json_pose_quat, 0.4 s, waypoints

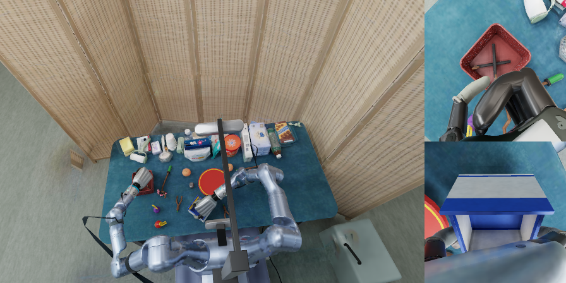R 251 88 99, 22 26 -94, -77 63 0, 94, tips -13 71 139, -18 153 143, -32 80 99, -43 85 79, -59 88 69. L 428 410 150, 23 25 -94, 73 -68 0, 14, tips 12 96 114, 34 117 141, 27 81 76, 46 85 70, 60 86 57. Camera -117 35 1324, 54 -3 -84, -8 -100 -2
{"right": {"position": [0.251, 0.088, 0.099], "rotation": [0.155, -0.422, 0.890, 0.071], "gripper": 0.094, "thumb": [-0.013, 0.071, 0.139], "index": [-0.018, 0.153, 0.143], "middle": [-0.032, 0.080, 0.099], "ring": [-0.043, 0.085, 0.079], "little": [-0.059, 0.088, 0.069]}, "left": {"position": [0.428, 0.410, 0.150], "rotation": [0.071, -0.903, -0.392, -0.160], "gripper": 0.014, "thumb": [0.012, 0.096, 0.114], "index": [0.034, 0.117, 0.141], "middle": [0.027, 0.081, 0.076], "ring": [0.046, 0.085, 0.070], "little": [0.060, 0.086, 0.057]}}

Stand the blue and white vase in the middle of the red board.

{"right": {"position": [0.305, 0.059, 0.151], "rotation": [0.171, -0.249, 0.953, 0.034], "gripper": 0.050}, "left": {"gripper": 0.020, "index": [0.034, 0.116, 0.141]}}
